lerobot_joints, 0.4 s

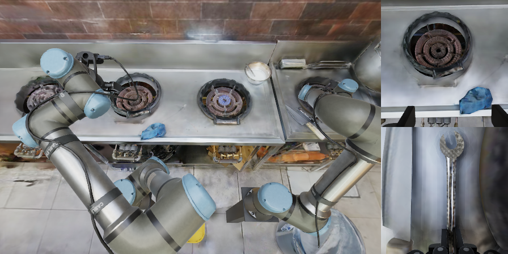R joints -117 -122 -98 -52 89 -62, 488 -714 18, 0 1 -100, 57 -82 0, 9. L joints -46 -54 -111 -85 73 41, 374 376 416, 45 0 -89, -1 -100 0, 88. Camera -144 24 1051, 48 1 -87, 1 -100 0
{"right_j1.pos": -117.4, "right_j2.pos": -122.0, "right_j3.pos": -98.1, "right_j4.pos": -51.6, "right_j5.pos": 89.5, "right_j6.pos": -62.3, "right_grip.pos": 10, "left_j1.pos": -46.0, "left_j2.pos": -54.5, "left_j3.pos": -110.9, "left_j4.pos": -85.1, "left_j5.pos": 73.0, "left_j6.pos": 41.4, "left_grip.pos": 100}

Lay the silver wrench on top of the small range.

{"right_j1.pos": -117.4, "right_j2.pos": -122.0, "right_j3.pos": -98.1, "right_j4.pos": -51.6, "right_j5.pos": 89.5, "right_j6.pos": -62.3, "right_grip.pos": 25, "left_j1.pos": -46.0, "left_j2.pos": -54.5, "left_j3.pos": -110.9, "left_j4.pos": -85.1, "left_j5.pos": 73.0, "left_j6.pos": 41.4, "left_grip.pos": 100}
